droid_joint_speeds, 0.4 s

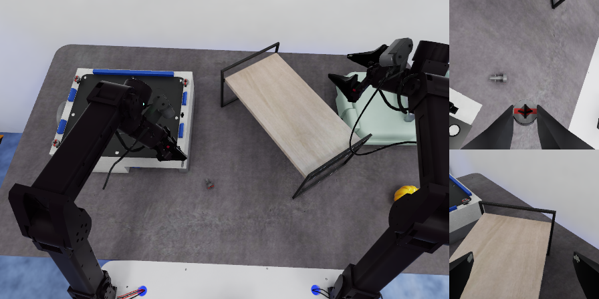R joints -15 109 107 -36 -57 -34, 507 -291 307, 62 70 -35, 74 -67 -3, 88. L joints -13 108 99 -80 41 41, 321 109 184, -14 -63 -77, -77 -41 48, 19. Camera -6 6 861, 45 -1 -89, 0 -100 1

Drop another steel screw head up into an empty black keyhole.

[0.00, 0.00, 0.00, 0.00, 0.00, 0.00, 0.00, 0.27, 0.10, -0.13, 0.36, 0.39, 1.25, 1.00]
